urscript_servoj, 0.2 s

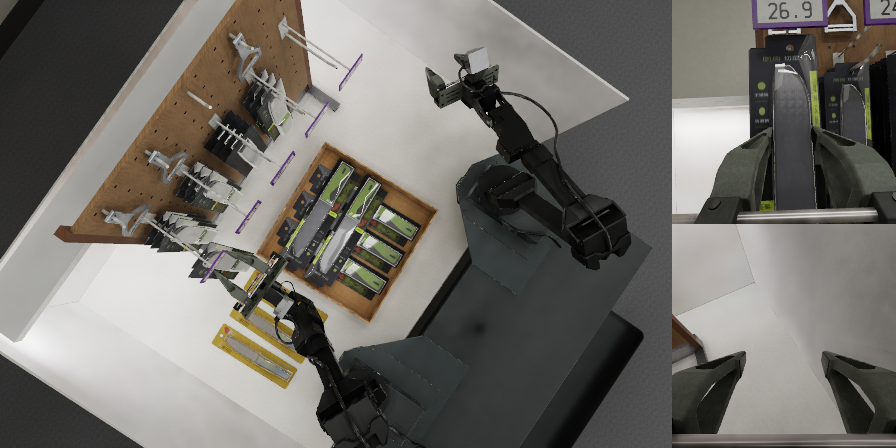R joints -29 -37 60 3 10 3, 288 -433 272, 75 -35 -56, -48 -87 -9, 68. L joints -22 3 53 -19 -83 13, 417 206 376, 90 -1 43, -1 -100 -2, 38. Camera 251 54 1436, 3 -4 -100, -82 -57 0
servoj([-0.5139, -0.6507, 1.0498, 0.0444, 0.1701, 0.0486]) # right
rq_move(1) # right
servoj([-0.3817, 0.0449, 0.9173, -0.3313, -1.4474, 0.2282]) # left
rq_move(115) # left

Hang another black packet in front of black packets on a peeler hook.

rq_move(0) # right
servoj([-0.3658, 0.0765, 0.8881, -0.3159, -1.4448, 0.2135]) # left
rq_move(255) # left
